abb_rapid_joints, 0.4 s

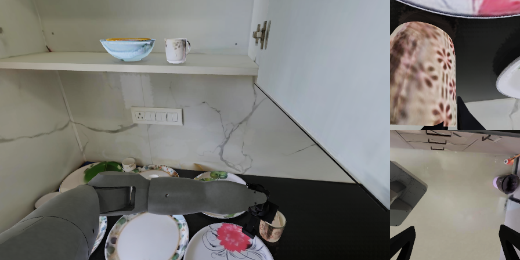R joints -16 -157 -4 139 -129 -47 13, 347 -240 487, 27 -1 -96, 62 -77 18, 89. L joints 42 53 -60 -100 -74 -31 55, 644 245 86, 55 1 -84, -6 100 -2, 9. Torso joints -240. Base. Head 45 28. Camera 94 77 715, 63 62 -46, 70 -71 0
T_ROB_R: MoveAbsJ [-16.1,-156.7,-3.8,139.0,-128.7,-46.8,13.3], vmax, fine, tool0;
T_ROB_R: g_MoveTo 89.4;
T_ROB_L: MoveAbsJ [41.5,52.7,-59.8,-100.4,-74.4,-31.4,55.1], vmax, fine, tool0;
T_ROB_L: g_MoveTo 8.8;
Set_torso [-240.0];
Set_base [0.0,0.0,0.0];
Set_head [44.8,27.6];

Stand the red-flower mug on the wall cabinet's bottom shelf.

T_ROB_R: g_MoveTo 89.3;
T_ROB_L: MoveAbsJ [42.5,59.3,-55.6,-108.6,-65.6,-32.3,60.6], vmax, fine, tool0;
T_ROB_L: g_MoveTo 0.0;
Set_base [0.0,-0.1,-0.1];
Set_head [44.7,27.6];
